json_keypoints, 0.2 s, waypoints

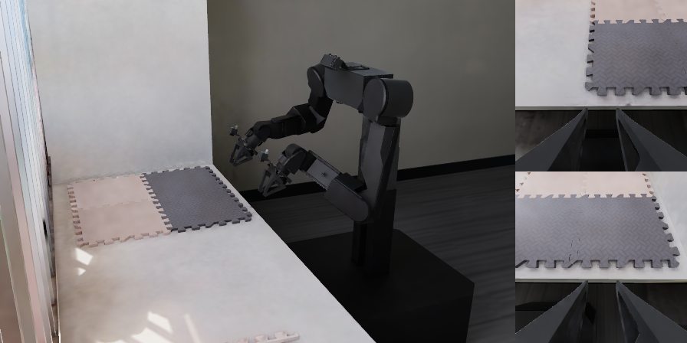R 436 -348 86, 71 0 -71, -1 -100 -1, 41. L 437 -24 85, 70 1 -71, -1 -100 -2, 42. Base. Camera 1088 1617 801, -34 -88 -34, -93 36 0
{"right": {"points": [351.3, -348.6, 170.8, 436.5, -317.7, 86.4, 436.1, -378.9, 85.8]}, "left": {"points": [352.6, -25.1, 170.3, 436.5, -55.0, 84.2, 437.1, 6.6, 85.4]}, "base": [0.0, 0.0, 0.000]}

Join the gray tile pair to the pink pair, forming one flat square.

{"right": {"points": [351.1, -349.0, 171.8, 436.5, -318.1, 87.5, 436.1, -379.8, 87.0]}, "left": {"points": [352.0, -25.1, 170.2, 436.0, -55.2, 84.2, 436.6, 6.8, 85.3]}}
